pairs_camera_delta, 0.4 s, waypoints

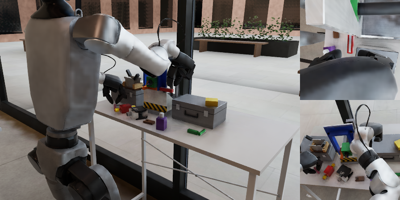R 89 -60 982, -31 91 28, 55 -7 83, 32, tips -25 67 129, -26 107 126, -56 47 56. L -156 9 1136, 0 96 29, 99 -4 13, 8, tips 9 71 122, 6 82 126, 44 34 51. Camera 381, 0 -95 -30

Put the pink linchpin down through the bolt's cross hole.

R: position x=+0 y=+0 z=+0 rotation rx=+0.0 ry=+0.1 rz=+0.1 grip=-3 thumb thumb_x=+0 thumb_y=+0 thumb_z=+0 index index_x=+0 index_y=+0 index_z=+0 | L: position x=+2 y=-5 z=+2 rotation rx=+0.6 ry=+0.5 rz=-0.4 grip=+6 index index_x=+0 index_y=-1 index_z=+0
